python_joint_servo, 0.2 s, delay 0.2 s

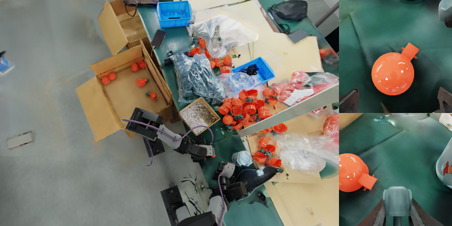R joints 3 92 30 8 -37 -38, 316 -86 363, 44 63 -64, 81 -58 -2, 21. L joints -42 80 24 6 -12 -15, 254 22 360, 60 -26 -75, -39 -92 1, 82. Camera 46 42 1336, 10 26 -96, 94 -35 0
right.servo_j([0.058, 1.604, 0.526, 0.148, -0.646, -0.662])
right.gripper.move(0.021)
left.servo_j([-0.739, 1.391, 0.413, 0.099, -0.213, -0.261])
left.gripper.move(0.082)

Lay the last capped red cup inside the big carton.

right.gripper.move(0.000)
left.servo_j([-0.744, 1.382, 0.395, 0.163, -0.271, -0.279])
